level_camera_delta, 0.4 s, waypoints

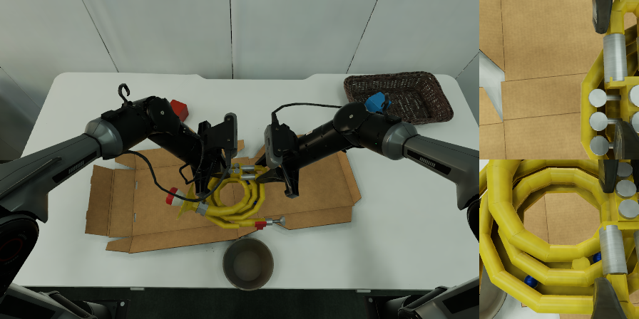R 49 572 288, -68 74 -3, -3 2 100, 32. L -35 565 285, 49 87 1, 4 -1 -100, 14. Camera 750, 0 87 49, 100 0 0

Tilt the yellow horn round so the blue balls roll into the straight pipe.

R483492494498499506486 L517490498502501495486
